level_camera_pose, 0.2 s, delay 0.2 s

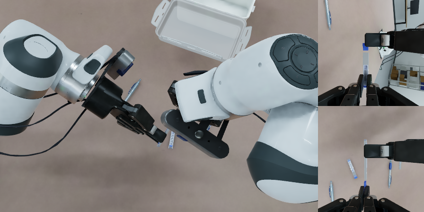R 56 627 289, -33 91 24, -81 -40 43, 3. L 7 636 233, 80 41 -44, 33 -91 -25, 10. Camera 799, 1 90 43, 100 -1 0
R514657322467591524419460543003 L502659308580541456533409475010

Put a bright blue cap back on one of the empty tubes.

R513657321467591523418460542000 L502659308580541456533409475008
